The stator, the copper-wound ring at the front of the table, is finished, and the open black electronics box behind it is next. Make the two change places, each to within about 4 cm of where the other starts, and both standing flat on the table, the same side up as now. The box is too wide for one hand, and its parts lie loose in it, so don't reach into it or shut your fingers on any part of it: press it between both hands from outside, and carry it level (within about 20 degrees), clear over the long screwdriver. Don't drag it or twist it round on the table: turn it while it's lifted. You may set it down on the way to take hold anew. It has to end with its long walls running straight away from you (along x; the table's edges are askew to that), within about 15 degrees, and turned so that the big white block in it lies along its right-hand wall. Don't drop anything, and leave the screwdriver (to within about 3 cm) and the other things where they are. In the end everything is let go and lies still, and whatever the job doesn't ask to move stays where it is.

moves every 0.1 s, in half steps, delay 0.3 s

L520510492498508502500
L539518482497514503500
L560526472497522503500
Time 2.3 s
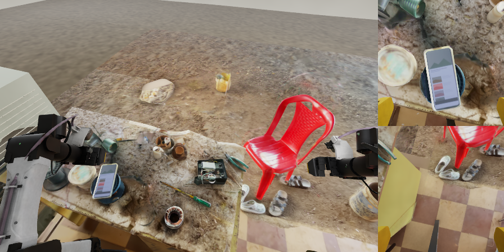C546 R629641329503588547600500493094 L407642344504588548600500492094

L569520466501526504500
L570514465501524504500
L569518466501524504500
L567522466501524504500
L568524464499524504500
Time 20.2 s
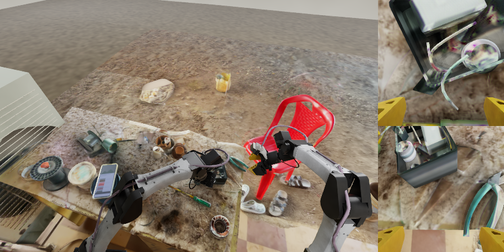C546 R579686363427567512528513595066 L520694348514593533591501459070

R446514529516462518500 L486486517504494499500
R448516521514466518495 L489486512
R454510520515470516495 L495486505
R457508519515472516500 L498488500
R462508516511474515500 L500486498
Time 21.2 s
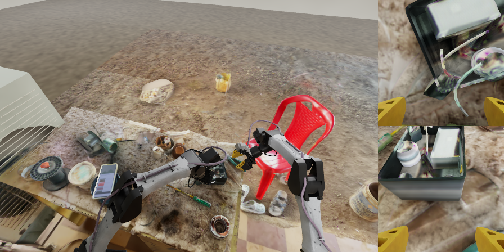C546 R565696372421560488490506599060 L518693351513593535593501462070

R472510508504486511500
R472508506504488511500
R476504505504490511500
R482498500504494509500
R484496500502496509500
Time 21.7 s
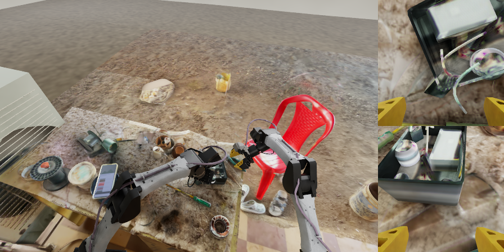C546 R563697374420559484483504599060 L518692351514592536593501462070

R484496498500496508500
R484496498500496508500
R484496498502498509500
R488500497500498508500
R493502494
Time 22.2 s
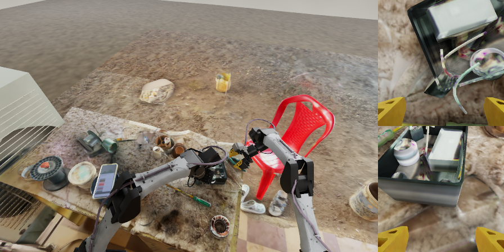C546 R562697374420558483481502598060 L518692351514592536593501462070

R497500497
hold
R500504500
R500506498
R500506498
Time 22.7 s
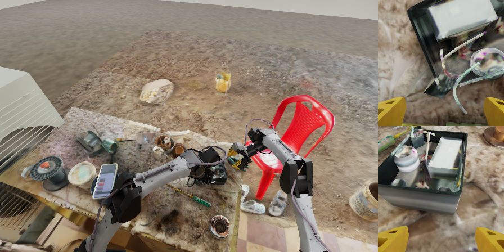C546 R560697374418555483480501598060 L518692351514592536593501462070

hold
hold
hold
hold
hold
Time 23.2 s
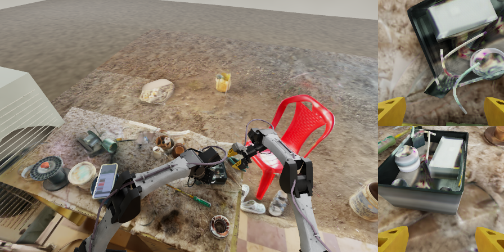C546 R560697374418555482480501598060 L518692351514592536593501462070

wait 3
R492510498511490498500 L502514498503496497492
R482524496520482501500 L503528497505490495492
R475536494531474501508 L497542497502490498500
R473544492533470499508 L495546497502492500500
R477542491525476498505 L497546497
R481536494519482496500 L497546495
R491524496511490496500 L499530496
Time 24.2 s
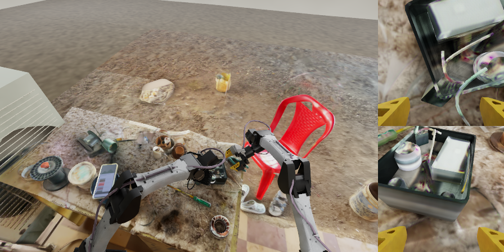C546 R557700373419555480471492595066 L518697352515591538594499466063

R490520498505494497500 L497542495
R490518500 L497552497499500506500
R490518500 L495560497496500507500
R492514500 L493560496496498509500
R493512496 L492566498495498511500
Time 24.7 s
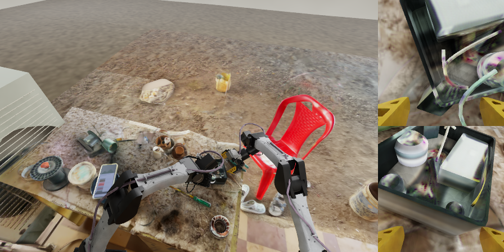C546 R552704372420556478463483591068 L518700352517590540594497466063

R491512496 L494572499495498511500
R489512495 L494576501495498511500
R492502498 L492576500493498513500
R495498495 L491578504493498515491
R494496490 L494578507493498515491
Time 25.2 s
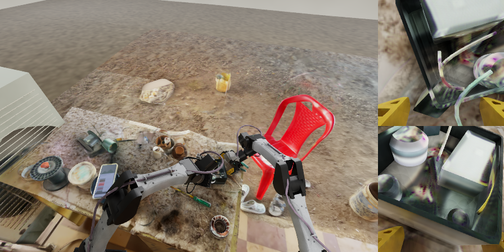C546 R550707371421557478461481590068 L519700352520589541594495466063

R494492488 L494578507493498515500
R494480492 L490578508492498517500
R494476492 L490576508494498517500
R494476492 L491562510497498514500
R494476492 L493536511498498508500
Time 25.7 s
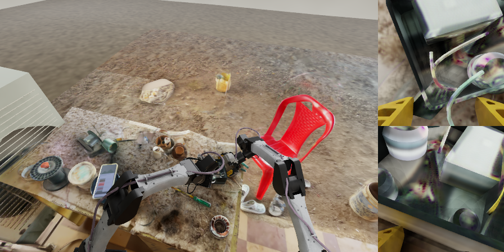C546 R549710371420557478462481590069 L521702351521589540593494465055

R494476492 L495530511499498506500
R495476495 L495528511499498506500
R495478497 L497520512
R494480499 L499504512
R494480499 L500494510
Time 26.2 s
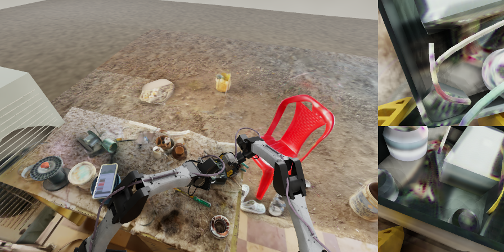C546 R549710370421558478462483591069 L520709351516591538594498465055

R494480499 L500492510
R494482501503500505500 L500492510
R494484501503500507500 L500492510
R494488501503500505500 L500492510
R496494501 L500492510
